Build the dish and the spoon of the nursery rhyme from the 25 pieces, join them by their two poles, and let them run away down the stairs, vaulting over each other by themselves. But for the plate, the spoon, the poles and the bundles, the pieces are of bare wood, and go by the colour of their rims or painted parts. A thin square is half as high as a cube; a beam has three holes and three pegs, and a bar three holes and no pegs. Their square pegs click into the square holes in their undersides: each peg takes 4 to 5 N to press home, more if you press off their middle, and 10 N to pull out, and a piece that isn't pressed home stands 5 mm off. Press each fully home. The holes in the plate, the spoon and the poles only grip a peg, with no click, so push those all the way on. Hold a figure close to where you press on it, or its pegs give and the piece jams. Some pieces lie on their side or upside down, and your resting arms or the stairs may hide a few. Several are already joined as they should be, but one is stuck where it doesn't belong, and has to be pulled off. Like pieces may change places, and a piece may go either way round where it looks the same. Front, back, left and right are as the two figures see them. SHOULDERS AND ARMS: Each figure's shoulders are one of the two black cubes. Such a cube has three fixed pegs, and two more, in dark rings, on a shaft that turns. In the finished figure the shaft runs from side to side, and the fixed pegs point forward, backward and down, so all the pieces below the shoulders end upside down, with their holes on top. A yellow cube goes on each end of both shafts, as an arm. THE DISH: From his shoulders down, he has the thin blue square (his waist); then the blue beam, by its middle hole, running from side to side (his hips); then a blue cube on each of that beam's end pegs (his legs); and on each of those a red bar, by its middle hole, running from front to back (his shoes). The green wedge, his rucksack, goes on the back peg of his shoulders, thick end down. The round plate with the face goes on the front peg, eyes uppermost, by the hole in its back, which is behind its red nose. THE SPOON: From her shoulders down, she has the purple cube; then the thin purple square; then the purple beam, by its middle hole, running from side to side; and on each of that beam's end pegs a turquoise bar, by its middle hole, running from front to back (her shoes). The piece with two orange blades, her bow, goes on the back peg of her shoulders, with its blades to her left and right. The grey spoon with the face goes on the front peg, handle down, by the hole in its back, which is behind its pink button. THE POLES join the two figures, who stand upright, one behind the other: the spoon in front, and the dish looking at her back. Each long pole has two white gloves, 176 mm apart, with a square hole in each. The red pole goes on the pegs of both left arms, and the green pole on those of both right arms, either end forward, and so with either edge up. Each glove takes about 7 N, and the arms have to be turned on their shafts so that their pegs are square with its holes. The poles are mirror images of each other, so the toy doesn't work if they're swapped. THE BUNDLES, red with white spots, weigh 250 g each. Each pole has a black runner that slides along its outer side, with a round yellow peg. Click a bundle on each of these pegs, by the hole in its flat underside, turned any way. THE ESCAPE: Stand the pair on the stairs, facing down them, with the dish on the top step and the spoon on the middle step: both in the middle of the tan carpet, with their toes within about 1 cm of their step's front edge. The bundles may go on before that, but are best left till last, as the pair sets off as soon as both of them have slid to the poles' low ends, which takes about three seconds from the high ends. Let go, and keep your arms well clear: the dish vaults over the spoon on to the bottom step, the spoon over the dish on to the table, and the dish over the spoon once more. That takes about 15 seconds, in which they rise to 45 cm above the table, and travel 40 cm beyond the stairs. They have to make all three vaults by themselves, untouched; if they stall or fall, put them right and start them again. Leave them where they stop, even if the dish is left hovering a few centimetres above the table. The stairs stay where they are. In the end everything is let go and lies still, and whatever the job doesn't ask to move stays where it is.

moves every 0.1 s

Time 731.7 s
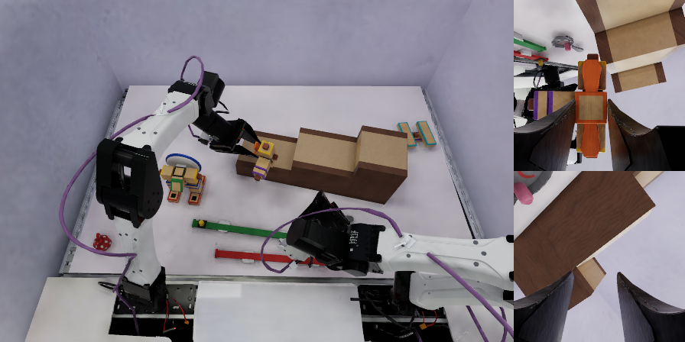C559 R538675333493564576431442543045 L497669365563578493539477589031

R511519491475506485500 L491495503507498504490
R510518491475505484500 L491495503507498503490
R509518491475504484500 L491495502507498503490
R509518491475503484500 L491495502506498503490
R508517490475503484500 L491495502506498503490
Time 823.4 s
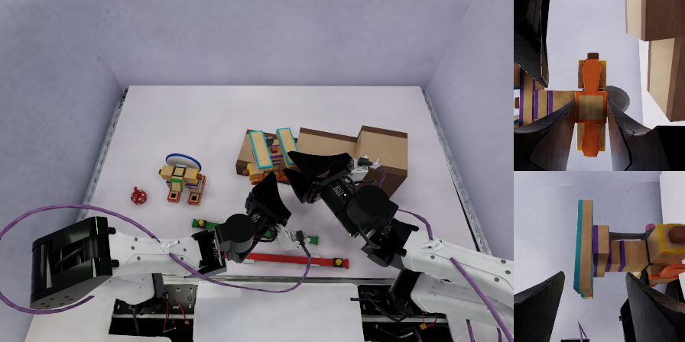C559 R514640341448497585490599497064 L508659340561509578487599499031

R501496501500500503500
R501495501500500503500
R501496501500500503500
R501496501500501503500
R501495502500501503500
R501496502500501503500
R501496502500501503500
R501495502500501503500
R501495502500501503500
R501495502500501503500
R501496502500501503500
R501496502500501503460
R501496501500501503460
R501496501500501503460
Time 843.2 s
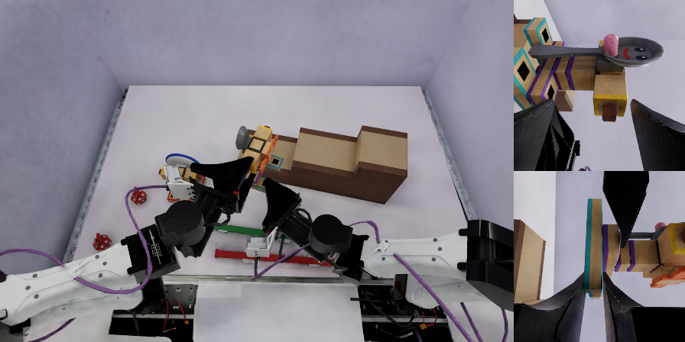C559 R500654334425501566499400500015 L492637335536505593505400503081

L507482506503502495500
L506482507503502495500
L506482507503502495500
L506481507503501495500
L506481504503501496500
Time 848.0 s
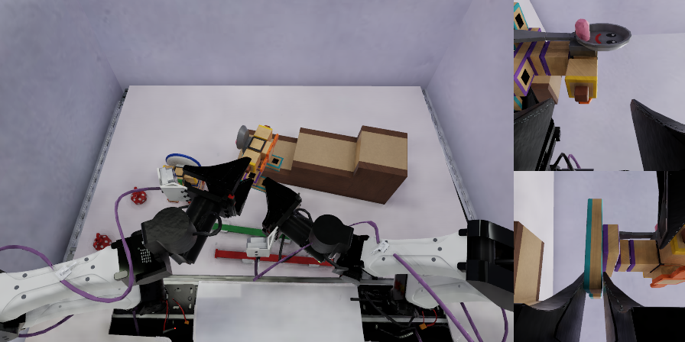C559 R500653334424499565501400500015 L492629331538499593499400499080

R500503500 L501502512500499503500
R500503500 L502500510
R500503500 L504497508
R500503500 L505495505
R500503500 L505494507
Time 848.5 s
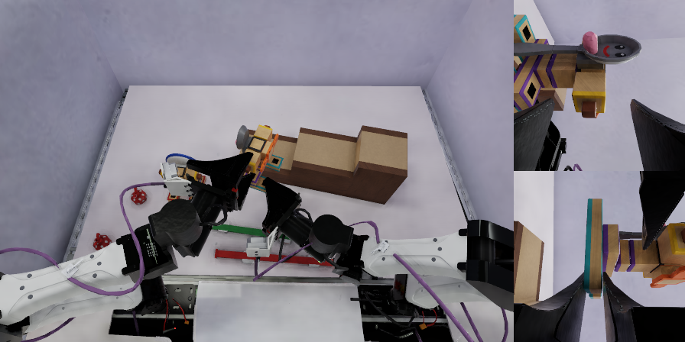C559 R500653334424500565500400500015 L492631335536502593503400501080

R500503501 L504494505
R500502501 L504492505
R501502501 L504491505502501498500
R501501500 L503491506502501498500
L503490505503501497500
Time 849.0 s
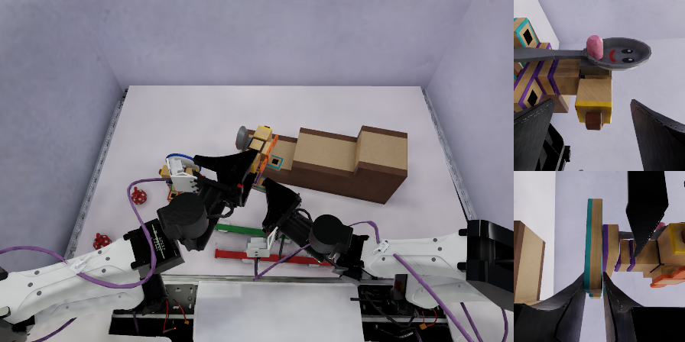C559 R500654334424500565500400500015 L494633337536504593505400502080

L502490502503501497500
L501490500503501497500
L501491500502501498500
L500492500
L500492500
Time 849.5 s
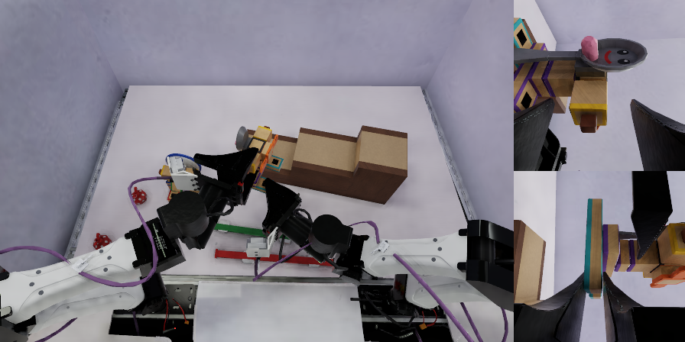C559 R500654334424501565499400500015 L495633338536502593504400501080

L500493500
L500493500
L500493500
L500493500
L500493500
L500493500
L500494500
L500496499
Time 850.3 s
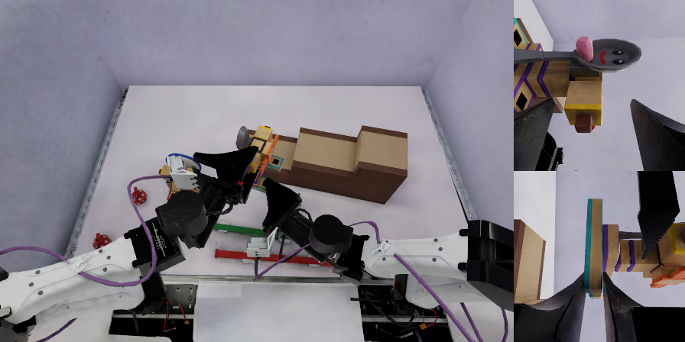C559 R500654334424501566499400500015 L495631338537501593503400500080

L500498499
hold
hold
hold
L499500500500500500460
L499500500500500500460
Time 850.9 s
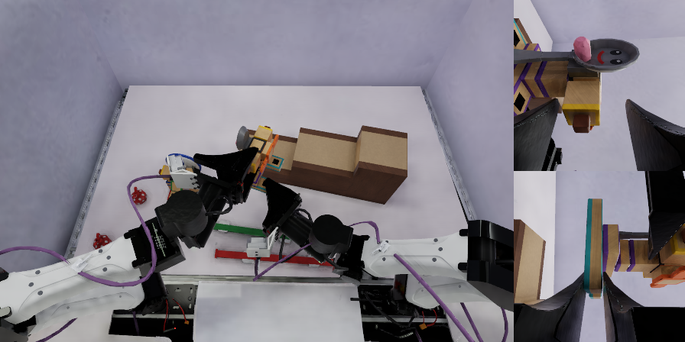C559 R500654334424501566499400500015 L495631338537501593503400500056

L499500500500500500460
L499500500500500500460
R499502501 L499499500500500500463
R499504501 L499498500501499499470
R499504501 L499498500501499499470
R499504501 L498498500501499499470
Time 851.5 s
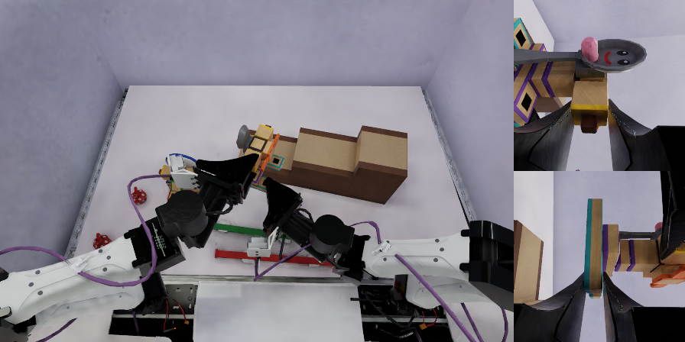C559 R500653334424499566501400500015 L495631338537501593504400500031

R499504501 L498498500
R499504501 L498498500
R499504501 L499498500
R499504501 L499498500
R499504501 L499498500
R499504501 L498498500
R499504501 L498498500
R499504501 L498498500
R499503500 L499498500
R499503500
R499503500 L499498500
R499503500 L499498500
R499503500 L499498500
R499503500500500498539 L499498500
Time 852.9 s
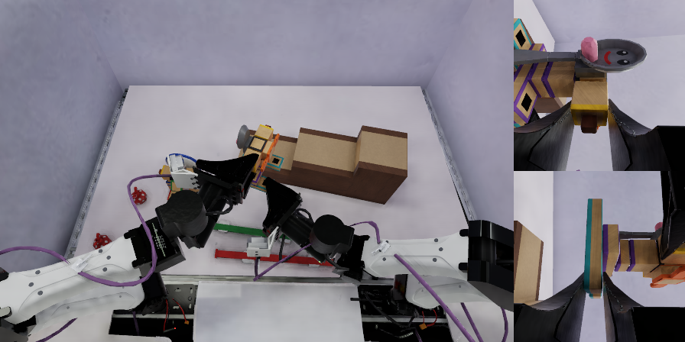C559 R500653334424499566501400500016 L495631338537501593505400499031

R499503500500500498539 L498498501
R499503500500500498536 L498499501
R499503500
R500502500
R500502500 L500502499
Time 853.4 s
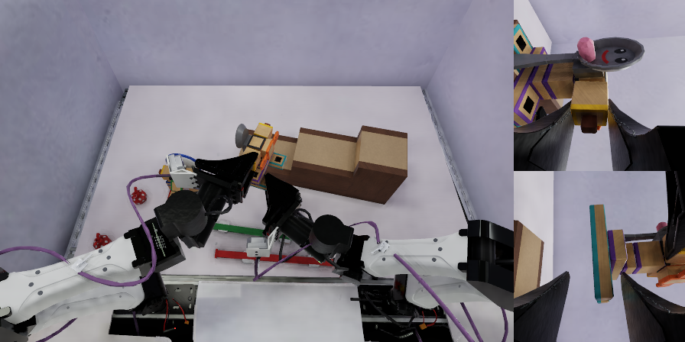C559 R500653334424499566500400500053 L495630338537500593503400499031

R500502500 L500503499
R500502500 L500503499
R500502500 L500503500
R503502499 L500503500
R505501497 L500503500
R512501494 L500503500
R519501491 L500503500
R530507486496501498500 L501503499
R536514483492501496500 L501503499
R531527486485503494500 L497503502499499502490
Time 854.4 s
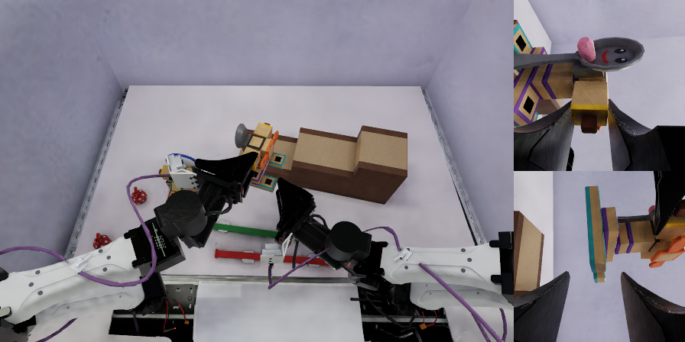C559 R508652329424499565502400501053 L495630338536500593503400499031

R523539491479505492500 L492503505499497503490
R514551496475507489500 L484502509498495506490
R510558498473509486500 L477502512498492509490
R509552498473510487500 L466502516498488514490
R508542498473512489500 L461498518497486516490
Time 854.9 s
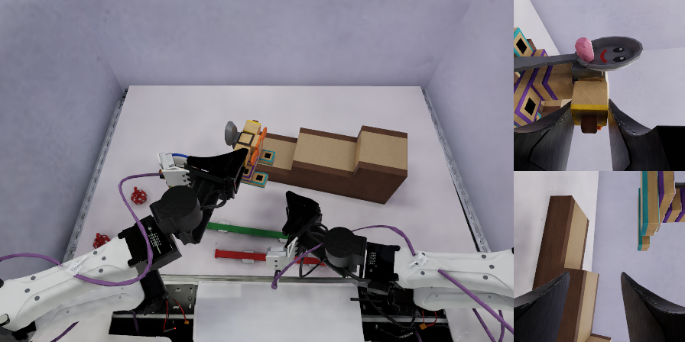C559 R513666327430524567493404527053 L488632342528503596510400500031

R508536497474513491500 L456495520497485518490
R509534495475514490500 L453494520497484518490
R510534492476514489500 L453496519497484520490
R511532491476514488500 L454500518496485521490
R512527490478514488500 L457499516495486520490
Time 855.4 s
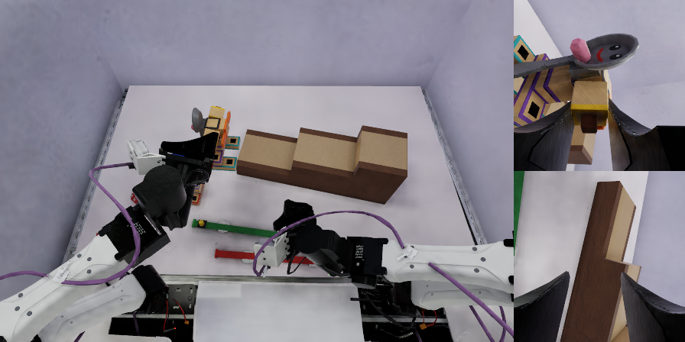C559 R513676326442549565489416554053 L471630351506507600527404505031

R513523491480513488500 L462498514496488518490
R513519490483511489500 L470497511496490515490
R512514492488508492500 L482498506497495511490
R511512491488508492500 L486499506496496510490
R509510491488507492500 L487498505497496508490
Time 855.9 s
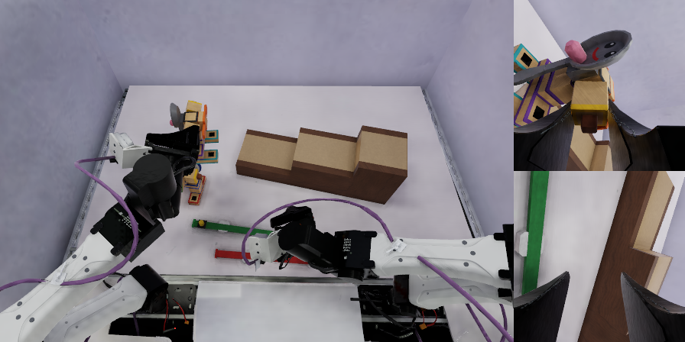C559 R515682324455564562489427568053 L460630355493509599539409511031

R506508490488507492500 L486497506497496508490
R506507491489506493500 L487496505497496507490
R508508490487507491500 L489495504497497506490
R508509489485508489500 L490495504498497505490
R507507489486508489500 L492495503498498505490
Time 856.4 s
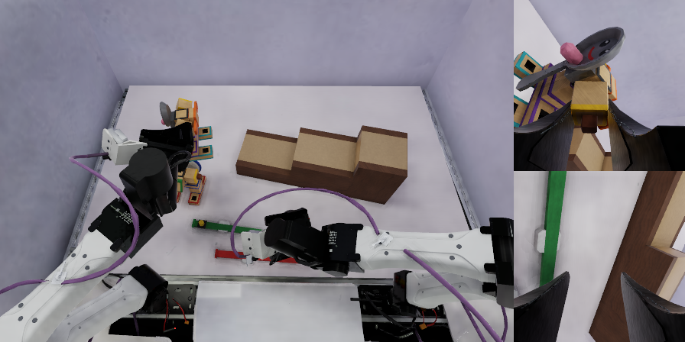C559 R514684321464575555489438577053 L456630357487510599544411514031

R509508489484510488500 L494496502498499504490
R512509488482511486500 L497496502498500503490
R512507490485510488500 L499496501
R513505493489507491500 L500495501
R516504494493505494500 L501495501
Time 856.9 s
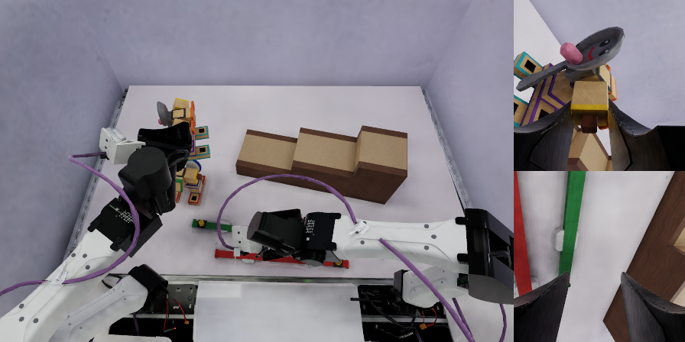C559 R514686319475585546491451586053 L455630358485510598545412515031

R514502496496503495500 L501495501
R511500497497503496500 L501495500
R509499498498502497500 L500496500
R509499498498502497500 L501496500
R508499499498502497500 L501495500
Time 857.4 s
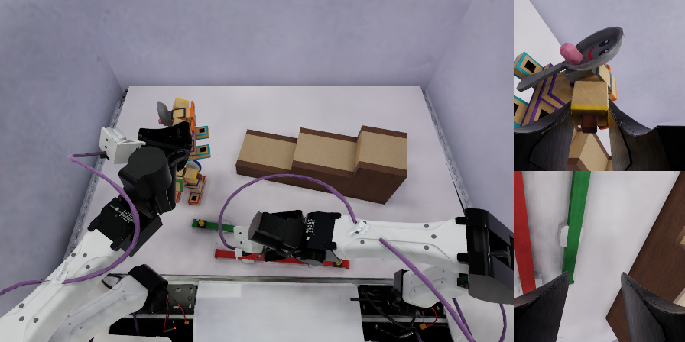C559 R515686318476586545491452587053 L455630358485510598545412515031

R508499499498502497500 L500495500
R508499499498502497500 L500495500
R508498499498502497500 L501495500
R508498499499502497500 L501495500
R507498499499502498500 L500495500
R505498499 L500495500
R505498500 L501495500
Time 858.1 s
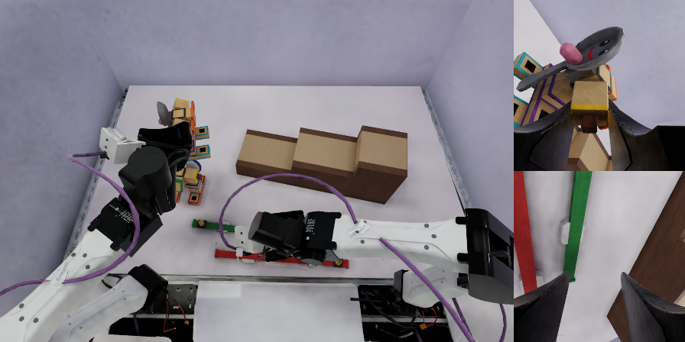C559 R516687318478587544491453588053 L455630358485510598545412516031

R505498500 L501495500
R505498500 L501495500
R505498500 L500495500
R504497500 L500495500
R504498500 L501496500
R503497500 L501498501
R501497500
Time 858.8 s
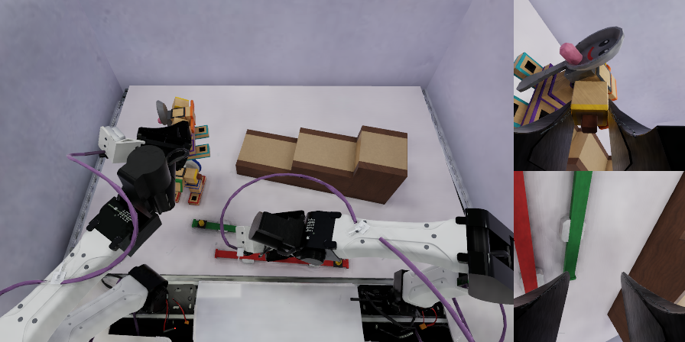C559 R516687318479587544491454588053 L455630358485510598545412516031

R501497500
R501497500
R501497500 L501498500
R501497500 L500498500
R501497500
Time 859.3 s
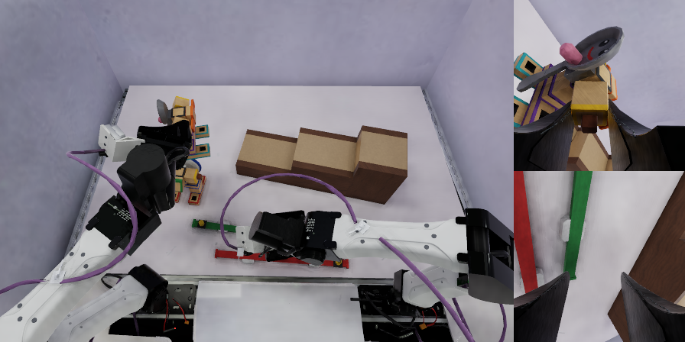C559 R517687318479587544491454588053 L455629358486510598546413516031

R501497500
R500497500
R500496500
R499496500
R498499499494504497500
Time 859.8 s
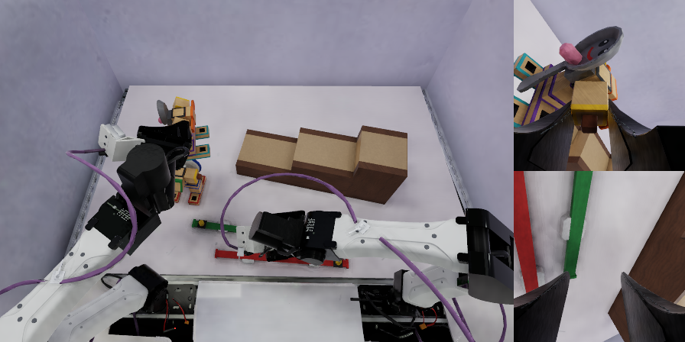C559 R517686318480588543491454588053 L455629358486511598546413516031

R498501498489507494500
R496504498483510492500
R499512496480512489500
R503516494477512487500
R504516492476512487500
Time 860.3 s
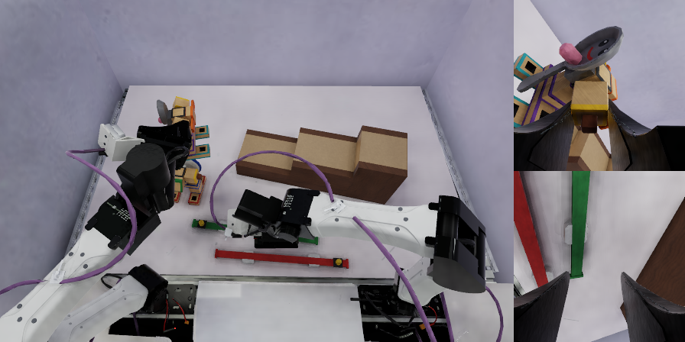C559 R513686320490595529502471596053 L455629358486511598546413516031

R503516492475512489500
R503516492475513490500
R503518491478511491500
R504518491482508492500
R505517489486505494500
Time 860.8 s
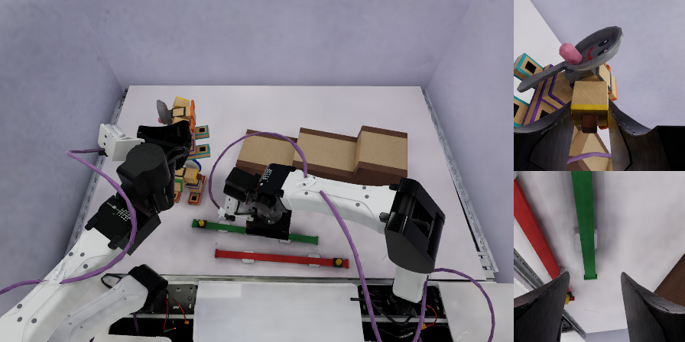C559 R512691321500600508515492599053 L455629358486511598546413516031

R505512489489503495500
R504511492493502497500
R503512494495501497500
R503514495496501497500
R503516495496500497500
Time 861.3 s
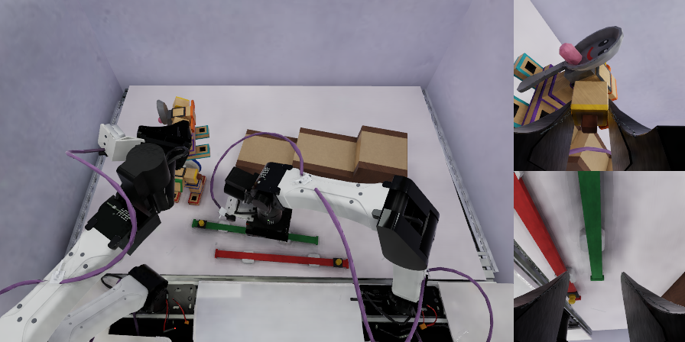C559 R512693320501600503518497598053 L455629358486511598546413516031

R503515495496500497500
R503513496497500498500
R503512496497500498500
R504512496497500498500
R504511495497500497500
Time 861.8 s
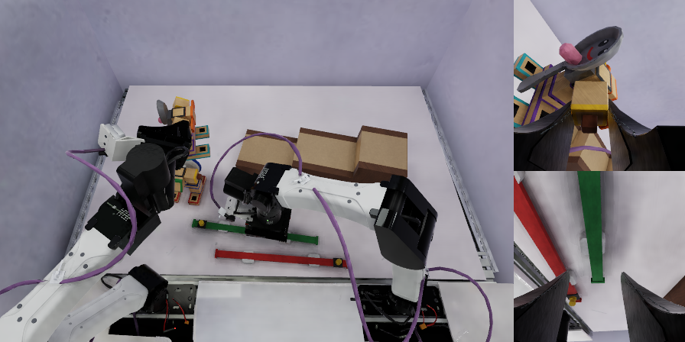C559 R512693320501600502518498598053 L455629358486511598546413516031

R505511495497500497500
R505511495497499497500
R505511495497499497500
R505511495497499497500
R505511495497499497500
R505511495497499497500
R505511495497499497500
R505511496497499497500
R504509497498499498500
R501505498
R500501500
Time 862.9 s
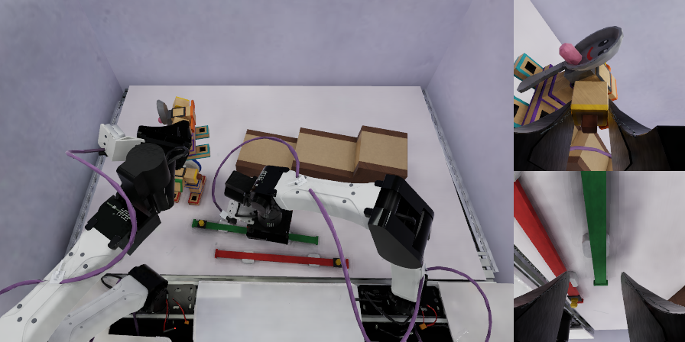C559 R513696319503600500518500598053 L455629358486511598546413516031

hold
hold
hold
hold
hold
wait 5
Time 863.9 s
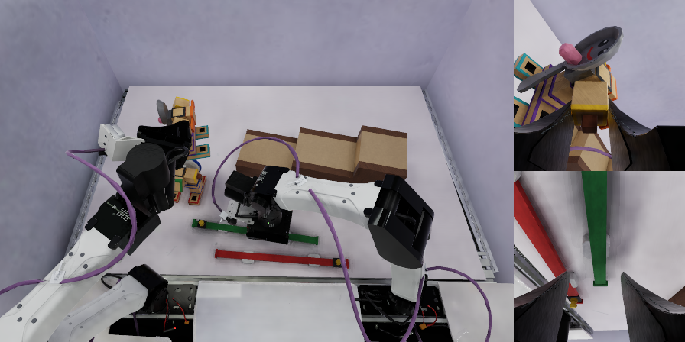C559 R513696319503600500518500598053 L455629358486511598546413516031

hold
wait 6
R501504500500501500516
R502509500500501501516
R502514500500501501512
R500516501
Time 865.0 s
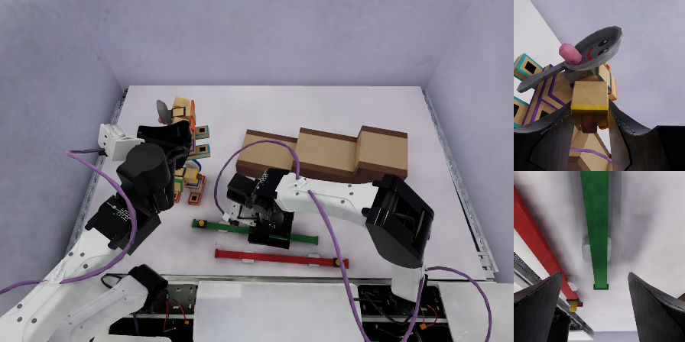C559 R515700318504600499518500598068 L455629358486511598546413516031

R497511502
R495511502
R496511501
R498513501
R498511500
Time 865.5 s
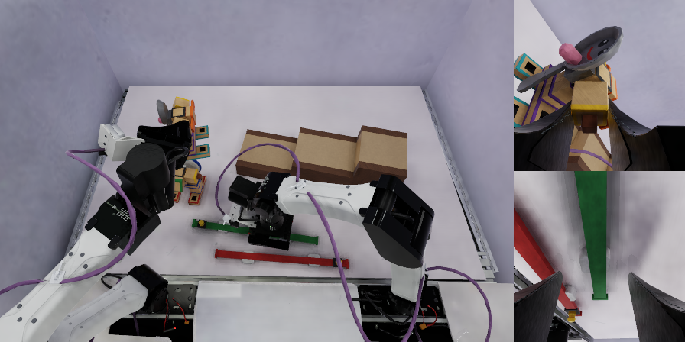C559 R514703319502600500518500598068 L455629358486511598546413516031

R499512500
R499513500
R500513500
R500512500
R499511500
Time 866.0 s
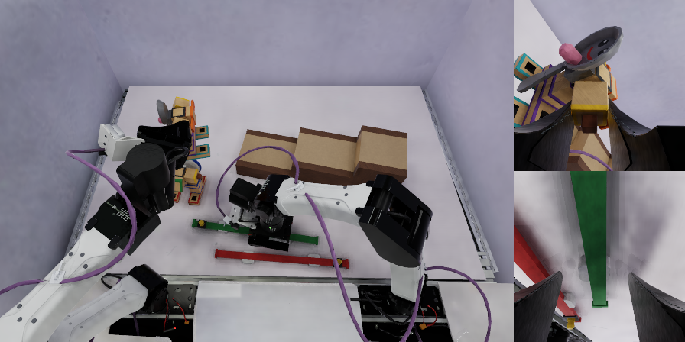C559 R514705319501600500518499598068 L455629358486511598546413516031

R499509500
R500508499
R501507499
R501506499
R501505499
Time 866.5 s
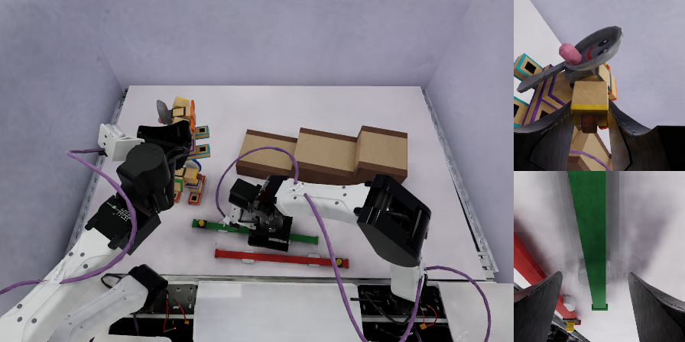C559 R514706319501600500518499598068 L455629358486511598546413516031

R500505499
R500505499
R501505499
R500505499
R501505499
R500505499
R501505499
R501505499
R501505499
R501505499
R501505499
R500505499
R500504499
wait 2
